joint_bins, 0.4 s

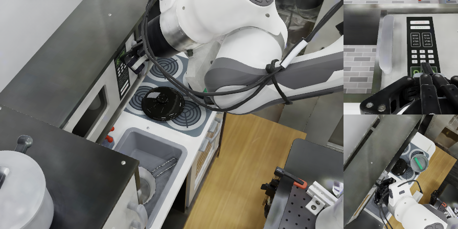R joints -1 -23 4 -146 -2 164 2, 564 27 402, 67 0 -74, -1 100 -1, 0. Camera 225 531 1034, 25 -53 -81, -90 -43 0

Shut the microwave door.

129 106 121 99 131 127 123 0
